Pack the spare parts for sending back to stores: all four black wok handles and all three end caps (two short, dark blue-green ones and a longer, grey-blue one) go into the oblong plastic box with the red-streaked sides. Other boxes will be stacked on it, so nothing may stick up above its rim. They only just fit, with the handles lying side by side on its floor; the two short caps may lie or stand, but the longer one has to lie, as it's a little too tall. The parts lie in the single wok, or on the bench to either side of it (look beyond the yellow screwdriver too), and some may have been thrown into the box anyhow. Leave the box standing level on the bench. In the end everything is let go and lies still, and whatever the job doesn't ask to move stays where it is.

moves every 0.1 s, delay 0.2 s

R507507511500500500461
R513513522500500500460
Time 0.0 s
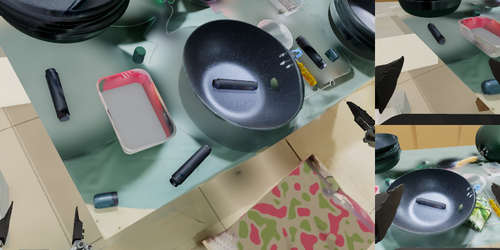C558 R620607339460526588591501541093e656618188 L488647288495529595600502505093e495592132

R523524537498501498467e532491530
R529531547497501497486e539487539
R535536553494502495500
R536537555493504495500
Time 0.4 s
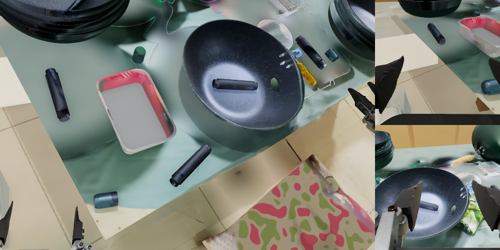C558 R626613350461527588591499541054e663617196 L488647288495529595600502505093e495592132

R536535555493504493500
R536537554492504492500e531476554
R537536555492504492500e529471556
R537537555491504491500
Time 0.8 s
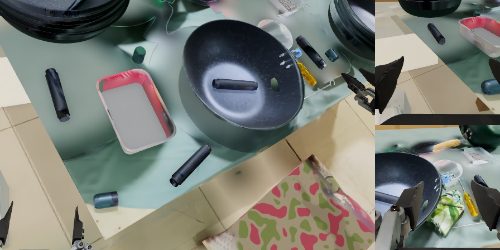C558 R639627371467538587593495537053e674613217 L488647288495529595600502505093e495592132

R537537555491504491500
R538534555492504492500
R538535554493504493500
R538536554493504493500e486494560
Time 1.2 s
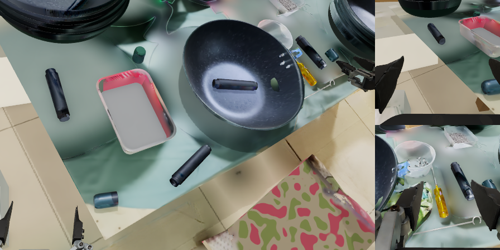C558 R650639390475549583593488534053e681605237 L488647288495529595600502505093e495592132

R535535553495504495500e480494560
R536533552496503497500
R530529541497502499500
R525522531498502499500
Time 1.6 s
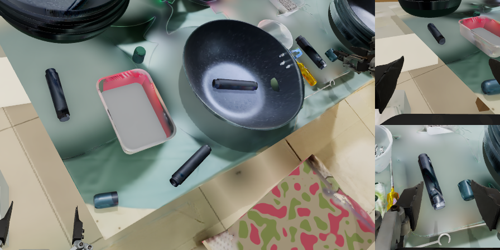C558 R665653415484558580593481532053e674603263 L488647288495529595600502505093e495592132

R515512515
R506505505
R502501500
hold
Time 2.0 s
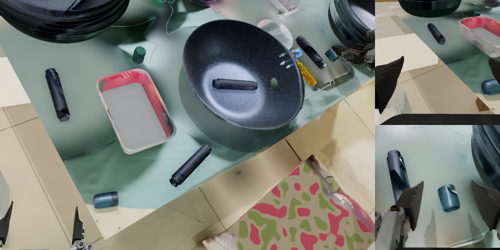C558 R672660425486560579593481531053e666602277 L488647288495529595600502505093e495592132

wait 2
R502514500
R506528500
R507535499
R508530500
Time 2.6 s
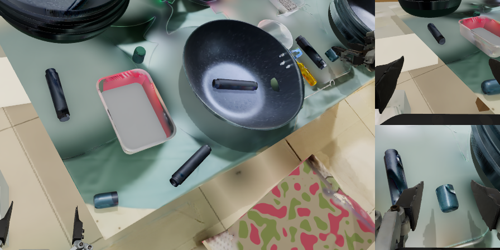C558 R672663425486560579593481531053e665602278 L488647288495529595600502505093e495592132

R505519501
R504512500
R501505499500501501464
R498502499500501501464
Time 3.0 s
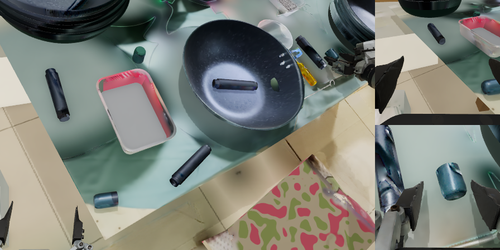C558 R674673425486560579593481531053e660603282 L488647288495529595600502505093e495592132

R498501499500501500472
R500500500500500500490
R501500500500500500490
R502500500500500500490
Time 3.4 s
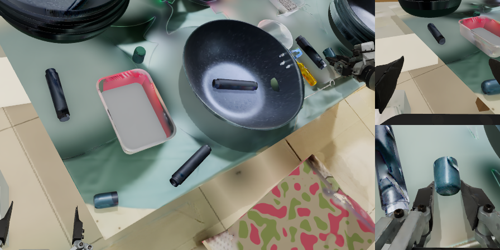C558 R674674425486560579593481530028e660604282 L488647288495529595600502505093e495592132

hold
hold
hold
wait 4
R498486499
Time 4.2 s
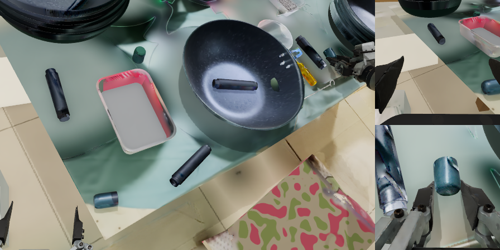C558 R674674425486560579593481531028e661603281 L488647288495529595600502505093e495592132

R496473499
R483455495499502501490
R469446490498504503490
R448448486496505505490
R439457482494507507490
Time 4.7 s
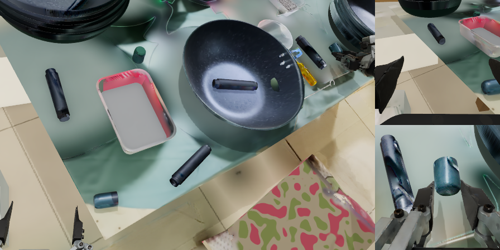C558 R671664423488563577595484528028e666602276 L488647288495529595600502505093e495592132

R432467479492510510490
R434475475489512509490
R433484468483517511490e520437519
R424488461479520514490e503457525
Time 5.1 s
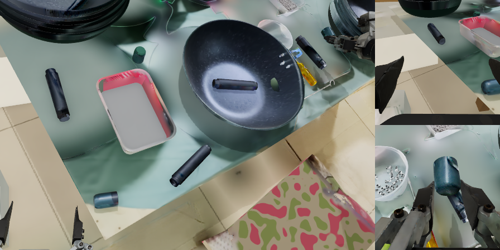C558 R652649417489567574598496518028e671600271 L488647288495529595600502505093e495592132

R417493455475524518490e487478531
R411493453473525520490e475493535
R405494454472526522490e465502540
R405493457472526522490e459505540
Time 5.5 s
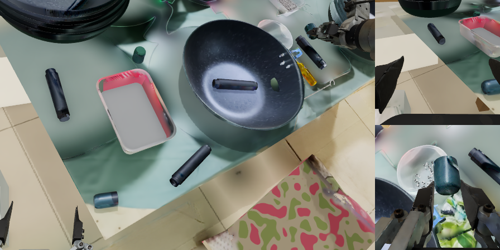C558 R629644408493579561598517490028e672587280 L488647288495529595600502505093e495592132

R414493464475524521490e459506536
R428494474480523519490
R438498477481524518490
R434499475480523519490
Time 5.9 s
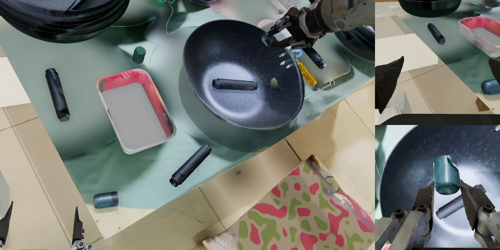C558 R594642391484593533579532448028e658588293 L488647288495529595600502505093e495592132

R434501475481522518490
R435503475481521518490
R434506473481520517490
R435507474482519516490e463532498
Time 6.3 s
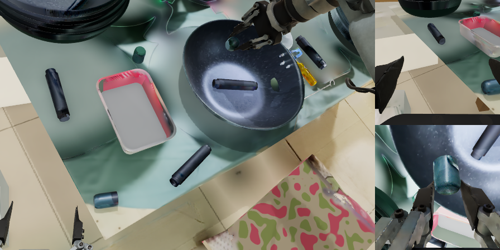C558 R567641381467593515547530417028e644594299 L488647288495529595600502505093e495592132

R434509474484517515490e460537493
R433511472485516514490
R435512473488514512490
R434512473490511511490
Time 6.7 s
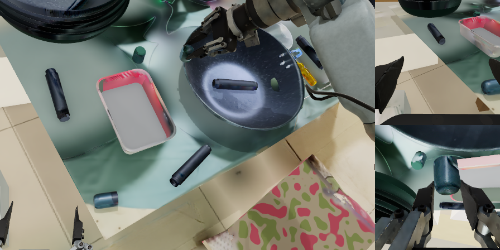C558 R540644370451587504516514402028e630605298 L488647288495529595600502505093e495592132

R437517473492508508490e456532482
R440521474493506506490e453530479
R455523479495503505490
R473526487498502502490
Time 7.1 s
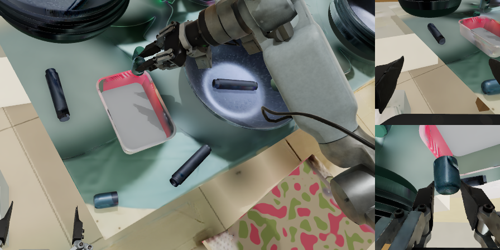C558 R515650360441581502500502400028e616616293 L488647288495529595600502505093e495592132

R491517496
R496506496
hold
hold
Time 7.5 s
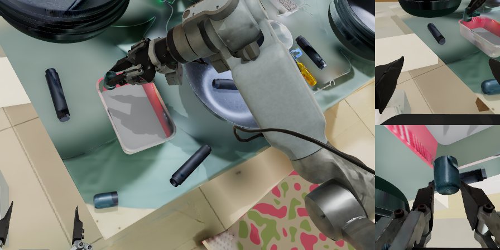C558 R505657356439579501497499400028e607621288 L488647288495529595600502505093e495592132

R500509499500499501490
R499518499
R500525497
R499525497
R500520498
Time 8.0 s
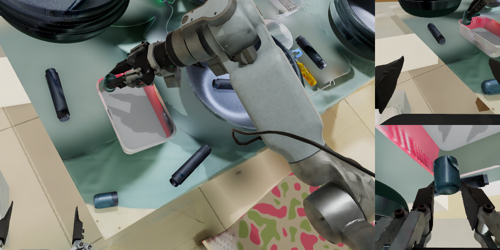C558 R505662356438579502498500400028e607623287 L488647288495529595600502505093e495592132

R500515498
R499508499
R499505499
R499503499
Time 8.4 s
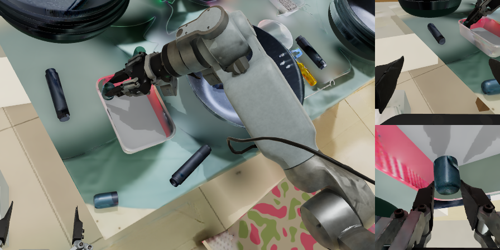C558 R505669356438579501498500400028e606624285 L488647288495529595600502505093e495592132

R500502499
R500502499
R500502498
R500502498
R500502498
R500502499
R500502499
R500502499
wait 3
R500501499499499500514 L500500500500500500462
R500501499499499500505 L500500500500500500462
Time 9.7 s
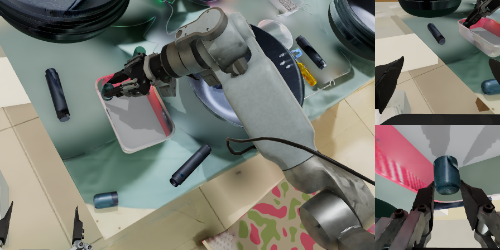C558 R505669356438578501498500400028e606625284 L488647288495529595600502505093e495592132

L500500500500500500470
R499495502 L500500500500500500488
R499496502
R499496501
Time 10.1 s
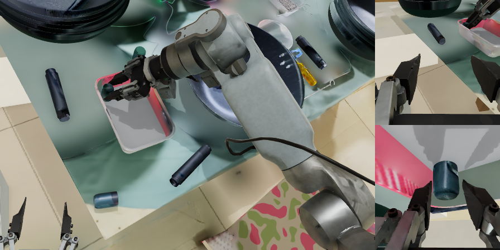C558 R505671355438579500498498400034e606625284 L488647288495529595600502505058e495592132

R500498500
hold
R500493500
R500486500
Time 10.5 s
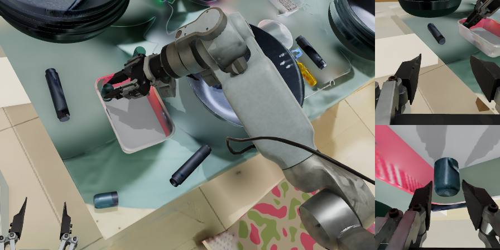C558 R505670355438578500498499400033e606624284 L488647288495529595600502505056e495592132

R511475503502499499500 Le482497501
R523469504503497498500 Le478496502
R542469508509488493527 L506501512
R554471510515480489527 L509502525499500500500
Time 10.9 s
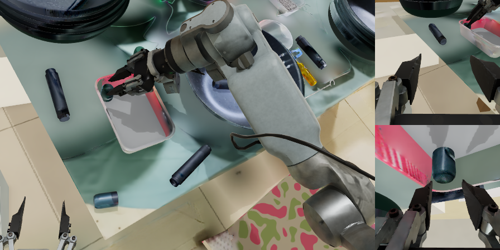C558 R507663355439579499500499400033e609622287 L488647289494529596600502505056e492593133

R554476511518475486521 L515501544497502501500
R548480508518473485507 L519502555494503501500e478560545
R541483506518473485500 L521499564491505501500e473567562
R540485507519473485500 L523499565489508502500
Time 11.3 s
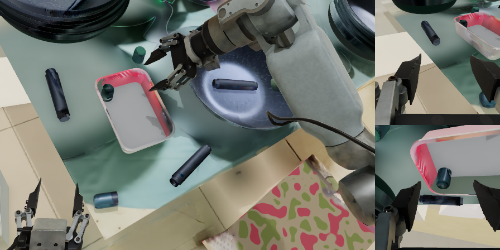C558 R527653358452588499531516406059e622613294 L492650301496535594600503503056e489606142

R538487506519473484500 L522497566487509504500
R537487504518473484500 L521501565484509504500
R536486504518472485500 L520499567483510504500
R536486505518472485500 L514513567476512509500e355422685
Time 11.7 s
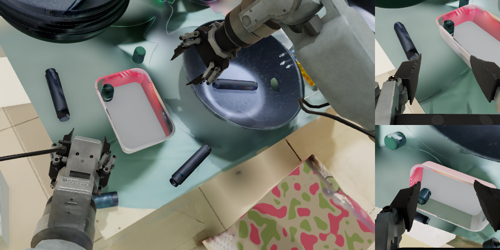C558 R542649360468594507564527428059e634600300 L501652323504550586600504493056e482630168

R537487505518473485500 L505521574471511512500e391397694
R537486504519473486500e538469493 L491525580469510516500e427372689
R540485504518473486500e543466488 L480523588470507517500e462360673
R545484504518472484500 L472518596472504517500e494351657
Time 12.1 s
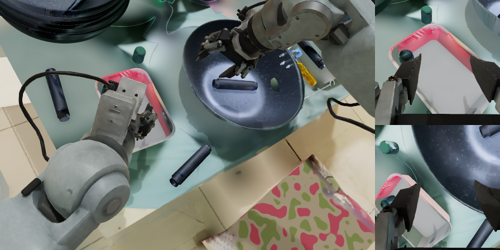C558 R559643364484596524594523473059e647589299 L522650345524563574596495473056e446619221

R549482505517474486500 L467511603478501516500e521361633
R554481504515477488500 L467503607484499514500e545375611
R548484504509486493500e539472469 L464496594493495512500e547413573
R536488501504494497500e528472477 L466495569499493509500e537457537
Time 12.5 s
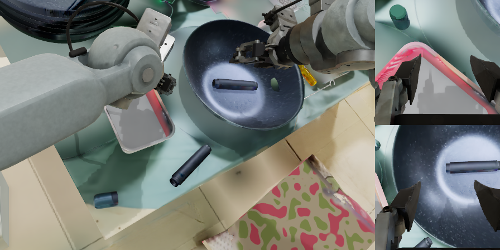C558 R579636367490589544599504515059e664579292 L532658368527583548591493460056e444587266

R519493502502498498500 L474505529499495504500
R506498500 L479506508500497502500
L479504503500497502500
L482503502500497502500
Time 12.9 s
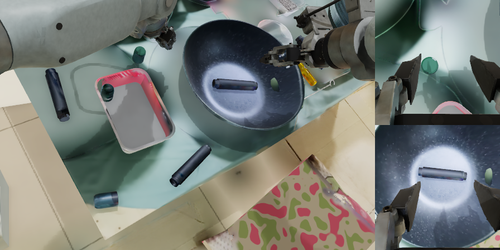C558 R591632369490587548597498524059e675571284 L529656389521587545592498462056e458567285

L484502502500497502500
L484502502500497502500
L488502502
L492501501
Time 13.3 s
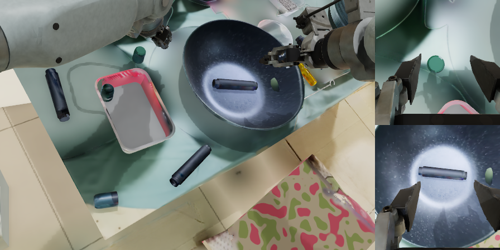C558 R591632369490587548597498524059e675571284 L526657390519587546593499463056e457567284

L496500501
L498500500
hold
hold
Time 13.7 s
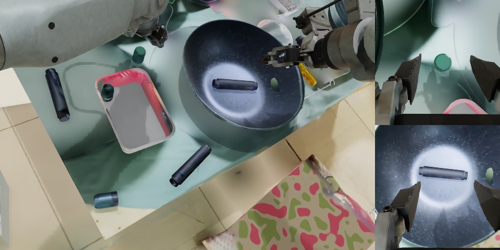C558 R591632369490587548597498524059e675571284 L523657390518587546593500464056e456567284

L500514500
L500528500
L500535498
L501530498e510500506
L500518500e509491507
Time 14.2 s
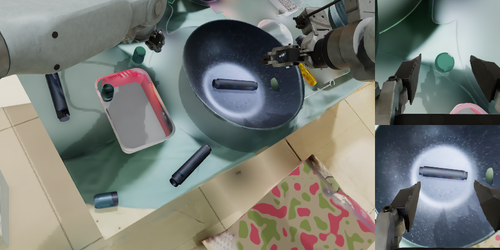C558 R591632369490587548597498524059e675571284 L523661391518587546593500464056e457569284

L499511501
L499504502500500500462
L501502500500500500462
L501502499500500500471e504490504
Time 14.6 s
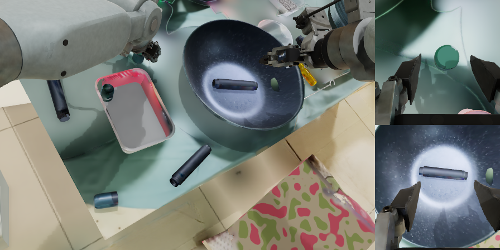C558 R591632369490587548597498524059e675571284 L523670390517587546593500464051e460568286

L501502499500500500489e504490504
L501502499500501501491
L501501499500500500491
L501501499500500500491
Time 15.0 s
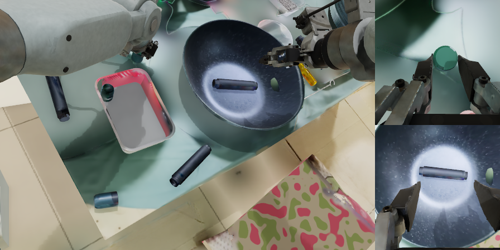C558 R591632369490587548597498524059e675571284 L523670390517587546594500465028e461566287

L501501499
hold
hold
hold
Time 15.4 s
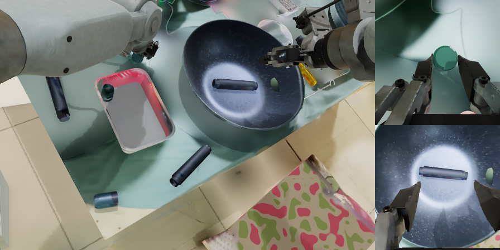C558 R591632369490587548597498524059e675571284 L523670391517587546593500464028e461566287

hold
L500488499
L500476498
L500458490
L500447480e478461487
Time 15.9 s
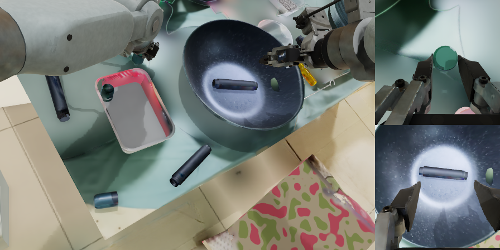C558 R591632369490587548597498524059e675571284 L523669389517588545593500464028e460564286

L503462461501502499490e473465482
L504480448501503499490
L503505453
L505513470
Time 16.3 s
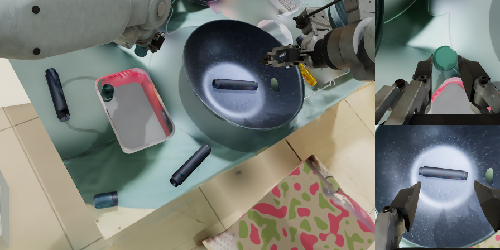C558 R591632369490587548597498524059e675571284 L523653382517587547594501465028e453553282

L503509488e498497499
L499503496e501495500
L500495504
L501495504
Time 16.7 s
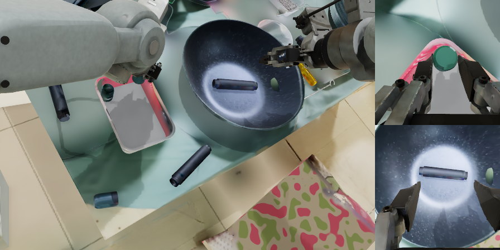C558 R591632369490587548597498524059e675571284 L523658367519588545593499463028e447553277

L501496503
L501496503
L501496503
L500497502
hold
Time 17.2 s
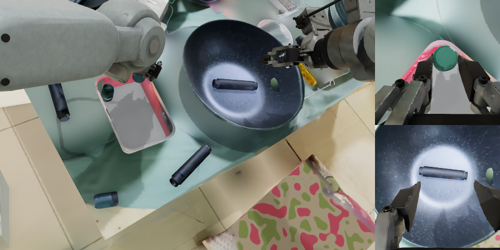C558 R591632369490587548597498524059e675571284 L523657367519587545593499463028e447552277

hold
hold
L500509501500499501490
L500519502500498501490
L501527500
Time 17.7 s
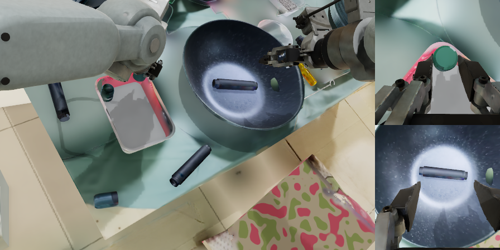C558 R591632369490587548597498524059e675571284 L523657368518587546593500463028e447553278

L498528499
L498521499
L499516498
L499510499e505498504
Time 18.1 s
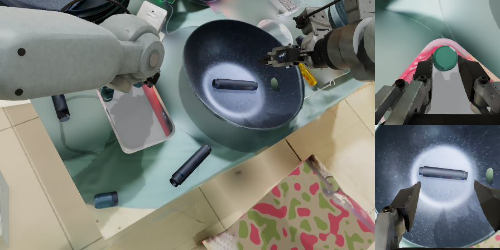C558 R591632369490587548597498524059e675571284 L524666368517587546593500464028e450556280

L499508499e505496504
L499504500
hold
hold
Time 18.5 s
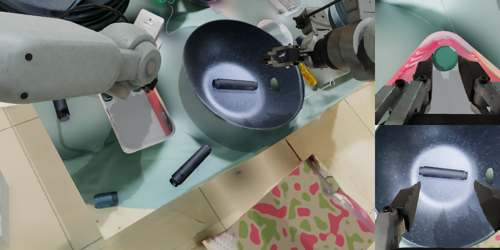C558 R591632369490587548597498524059e675571284 L524669368517587546593500464028e451557281

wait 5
L500500500500500500514
L500500500500500500505
L500493500
L500485500
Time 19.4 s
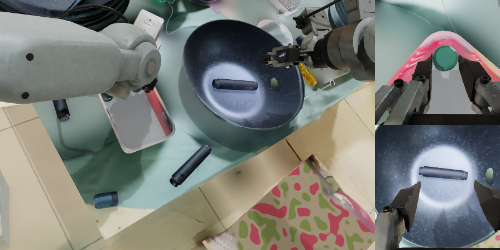C558 R591632369490587548597498524059e675571284 L523669368517587546593500464029e451557281

L497478485500502500500
L495476470500504500500
L493484447499515501524
L493492432498525502524
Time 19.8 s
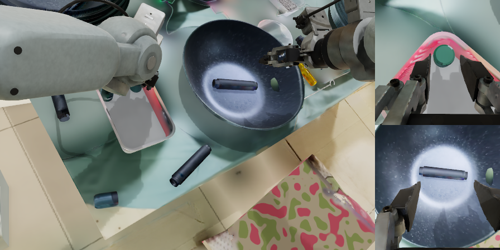C558 R591632369490587548597498524059e675571284 L522663365518587546593500463033e447553277

L490498425497531502518
L492498427497536502506
L489498429497536503500
L488499431497535503500e487476473
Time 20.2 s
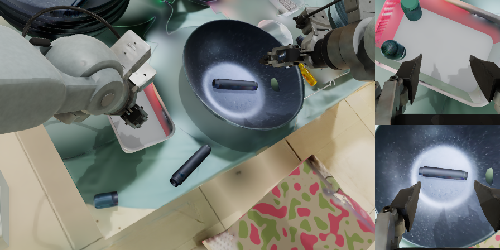C558 R591632369490587548597498524059e675571284 L520660339531588535573501431055e435545264

L489500431498530502500e488481473
L488500432498525502500
L493500443498515501500
L496499458499507500500
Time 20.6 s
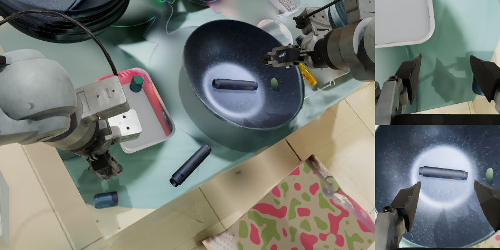C558 R591632369490587548597498524059e675571284 L515660311539591515533501405055e429538252

L499499477
L501499491
hold
hold
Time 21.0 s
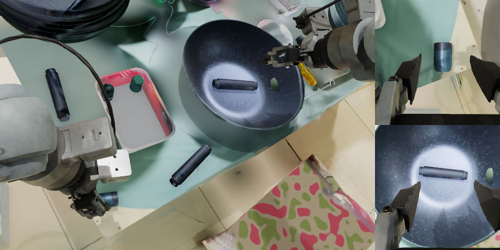C558 R591632369490587548597498524059e675571284 L514660296540591509523499403055e426537244

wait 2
L501514501
L502528501
L500533499
L499528500
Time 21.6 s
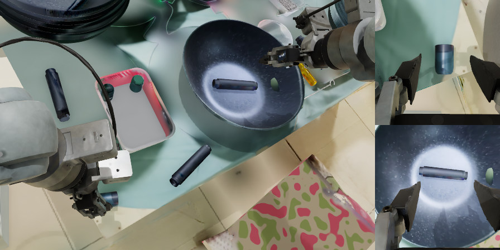C558 R591632369490587548597498524060e675571284 L514663297541591510523500403055e426538245

L499519500
L499512500
L500506501500499500463
L500503501500499500463
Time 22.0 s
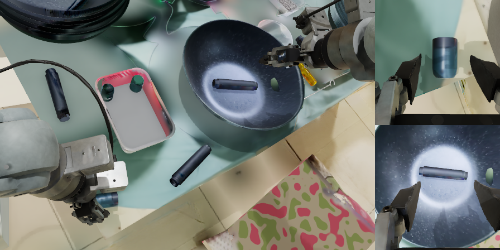C558 R591632369490587548597498524060e675571284 L514672296541591509523500403055e428542251

L500501500500500500472
L500501500500500500489
L500501500500500500490
L500501500500500500490
